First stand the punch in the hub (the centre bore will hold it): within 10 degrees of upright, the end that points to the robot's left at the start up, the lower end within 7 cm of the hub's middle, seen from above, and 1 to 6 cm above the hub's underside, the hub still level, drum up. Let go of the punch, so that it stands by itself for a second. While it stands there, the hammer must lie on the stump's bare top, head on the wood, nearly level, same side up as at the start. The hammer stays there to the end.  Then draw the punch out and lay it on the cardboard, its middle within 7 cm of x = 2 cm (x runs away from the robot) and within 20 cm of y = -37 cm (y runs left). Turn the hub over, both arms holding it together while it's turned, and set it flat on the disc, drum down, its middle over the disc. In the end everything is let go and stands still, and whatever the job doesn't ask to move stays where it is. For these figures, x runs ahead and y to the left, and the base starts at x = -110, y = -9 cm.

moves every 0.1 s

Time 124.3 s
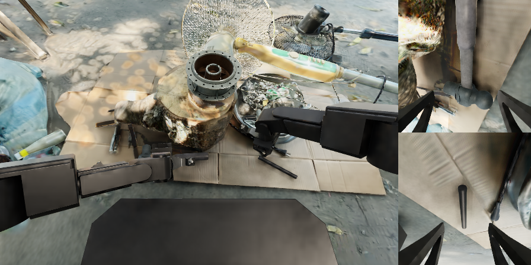C561 R570665324528594482555499584058e594564293 L467658313487588545504546411077e407577274

R503511497 L499512506500499501471
R506521493 L496523511500499501484
R508526492499500499500 L494530513
R508521492 L490525510500498502500
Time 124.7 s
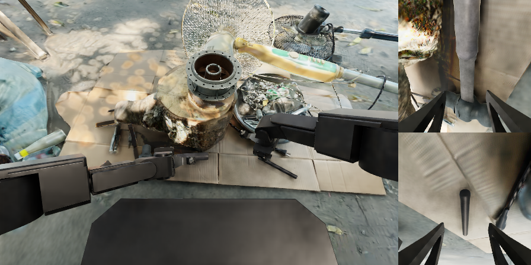C561 R571672321529594481554500584058e591567292 L467666316487588545505546412053e411579275

R508519495 L490521509500497502500
R507517498 L494520509
R507517496 L495518509
R505512497 L494513507
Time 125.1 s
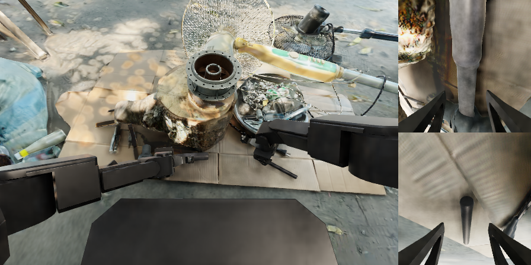C561 R573678320529594481554500584058e587570292 L465672320486588545506546412053e415581276

R505510498 L494511506
R504509500 L495510505
R504509499 L497509505
R503509499 L498507504
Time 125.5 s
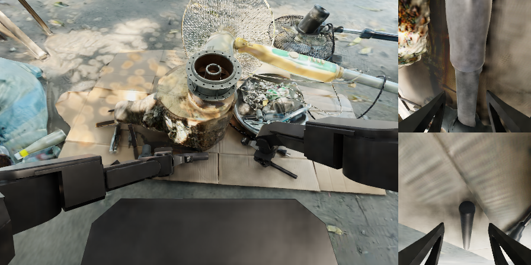C561 R574682319529594481554500584058e585572291 L464676321485588545506546412053e417582276

R503507499 L497506504
R503507499 L497506504
R503508499 L498507505
R502505500 L498505504
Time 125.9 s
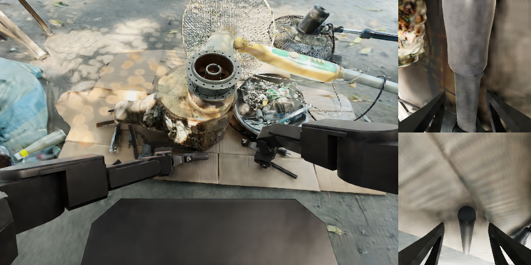C561 R575684319529594481554500584058e582573291 L464677322485588545506546412053e418583277

R501502500 L498504503
R500502500500499500460 L498504503500500501460
R500502500501499500460 L497504503500500501460
R501502500501500500460 L498501503500499501461
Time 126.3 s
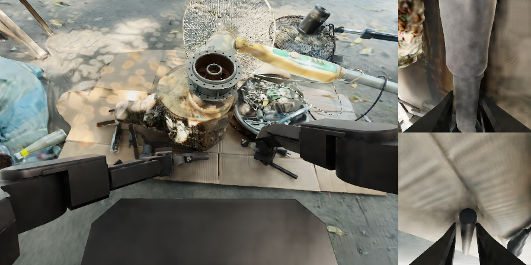C561 R574684319530594481553500585021e582573291 L464678322485588545506547412032e418583277

R502502499500501500474 L498500502500499500468
R504502500501501500484 L499500502500500500468
R504502501501501500484 L498500502500500500468
R504502501501501500484 L498500502
R504502501 L498500502
R504502500 L498500502
R504502500 L498501501
R504502500 L498501501
R503502501
R503502500
R504502501
R504502500
R504502500
R504502501
R503502500
R504502501
R504502500
R504497500 L499497498
R504492500 L499492496
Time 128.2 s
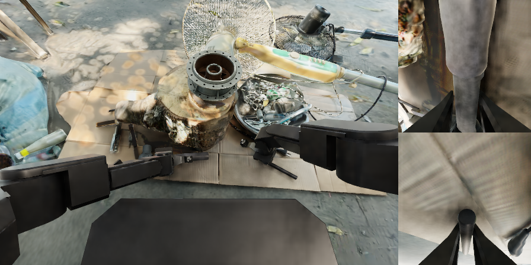C561 R574684318530594482553499585016e584573291 L464678322485588545506546411032e418583277

R501479501501501502490 L500481489
R503467503502501503490 L501470485
R501457506505501508490 L506454491502501497490
R496451512509502511490 L513442499503501496490
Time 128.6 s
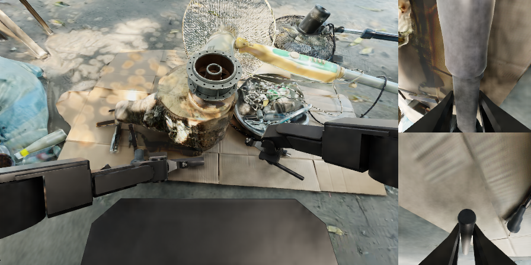C561 R577674316527595484555498584016e597567288 L459671313479589541504543410032e410579274

R493448510510502512490 L519430509504502494490
R492449507510502513490 L519421520506502494490
R492449506510502513490e544477477 L516414528508501494490
R494448508511502513490e541478475 L512414526507501494490e478473506
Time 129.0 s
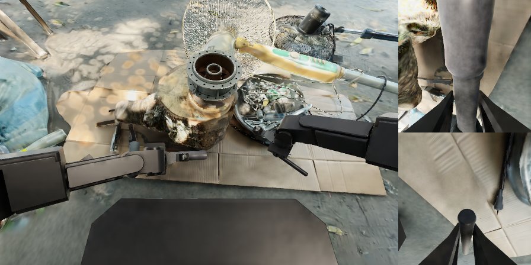C561 R575656318513599496558496581016e614557281 L461648313480589540504542409032e402571275

R495449507511503512490 L511418520506502495490e481475504
R496450503510502512490 L512419515506501495490
R496450504511502512490 L512423518507504495490
R497449504511503512490 L512426521508506495490
